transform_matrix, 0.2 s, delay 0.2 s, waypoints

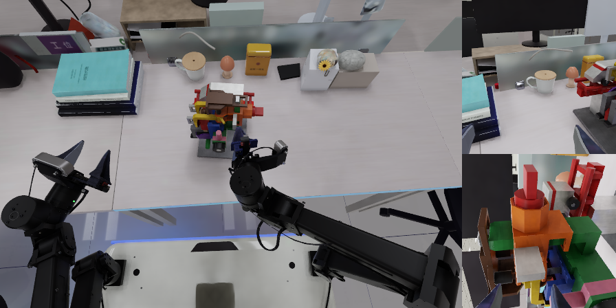R 312 -67 250, 97 12 -21, -21 -2 -98, 37. L 284 293 249, 93 -38 1, -37 -93 -1, 72. Camera 32 -29 793, 39 -3 -92, -4 -100 1
right matrix: 0.122 -0.207 0.971 0.312 -0.993 -0.025 0.120 -0.067 -0.001 -0.978 -0.208 0.250; gripper: 0.037
left matrix: -0.013 -0.375 0.927 0.284 -0.008 -0.927 -0.375 0.293 1.000 -0.013 0.009 0.249; gripper: 0.072

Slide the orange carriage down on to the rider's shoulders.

right matrix: 0.120 -0.205 0.971 0.345 -0.993 -0.016 0.119 -0.063 -0.009 -0.979 -0.206 0.244; gripper: 0.036
left matrix: -0.014 -0.370 0.929 0.284 -0.009 -0.929 -0.370 0.292 1.000 -0.014 0.010 0.249
